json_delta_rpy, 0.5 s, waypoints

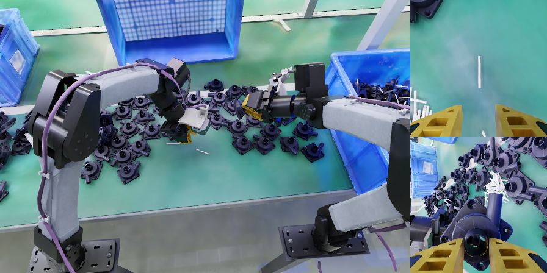R 337 -153 152, 45 74 -50, -7 -52 -85, 17. L 307 10 67, -22 -42 -88, -88 48 -1, 24. Camera -126 -2 719, 55 -4 -84, -7 -100 0

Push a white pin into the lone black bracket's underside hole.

{"right": {"position": {"x": 0.0, "y": 0.1, "z": 0.0}, "rotation": {"roll": -0.5, "pitch": -0.1, "yaw": 0.6}, "grip": 0.00}, "left": {"position": {"x": -3.8, "y": -2.9, "z": -5.7}, "rotation": {"roll": 0.2, "pitch": 0.8, "yaw": -0.4}}}
